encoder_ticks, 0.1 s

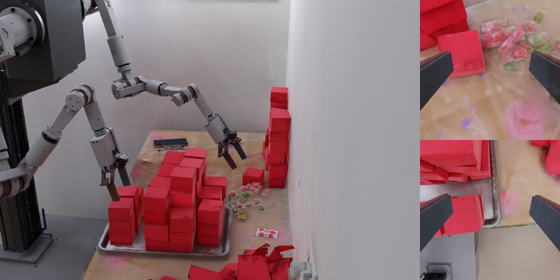R joints 113 -72 -81 -117 21 127 2, 389 -407 208, 25 1 -97, -3 -100 -2, 78. L joints -110 -103 132 -75 13 66 -30, 675 55 100, 57 -17 -80, -30 -96 -1, 77. Camera 886 -1699 990, -17 90 -41, 98 18 0
3333,1231,1131,718,2289,3490,2076,78,795,879,3555,1191,2197,2803,1710,77

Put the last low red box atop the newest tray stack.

3333,1231,1131,718,2289,3490,2076,78,761,868,3514,1281,2246,2757,1620,78
